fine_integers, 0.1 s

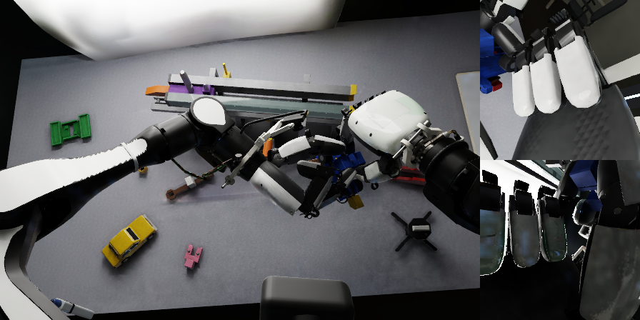R 344 -81 185, -34 71 -62, -90 -44 0, 21, tips 48 96 68, 50 50 73, 23 76 8, 36 74 -7, 49 74 -22. L 332 -61 215, 36 -76 -53, -91 -41 -3, 25, tips 27 -105 64, 26 -54 66, 13 -81 2, 28 -79 -10, 44 -78 -23. Camera 142 22 852, 28 12 -95, 7 -99 -11
34408,-8132,18461,-20941,13073,10182,2061,4827,9593,6789,4998,5041,7269,2320,7569,827,3571,7439,-718,4888,7449,-2219,33227,-6072,21523,19920,-13110,11257,2511,2668,-10492,6367,2616,-5390,6588,1278,-8067,250,2834,-7934,-1025,4408,-7801,-2298

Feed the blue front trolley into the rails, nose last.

34561,-8035,18707,-20822,13018,10207,0,4828,9611,6791,4998,5041,7269,2325,7569,831,3570,7439,-718,4888,7449,-2220,32098,-3777,22999,19965,-13107,11212,3119,2671,-10443,6356,2612,-5469,6564,1280,-8068,252,2840,-7934,-1016,4408,-7801,-2299
